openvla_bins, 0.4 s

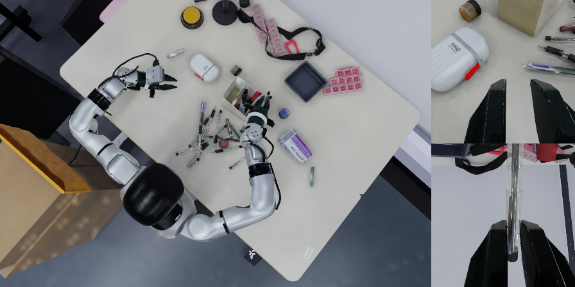R 157 -141 1171, 34 -73 59, -90 -44 -4, 8. L -138 -199 1225, 87 5 50, 1 99 -11, 17. Camera 1328, -1 -11 -99

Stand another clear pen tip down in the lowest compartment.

127 134 151 128 128 128 0 128 128 128 128 128 128 52
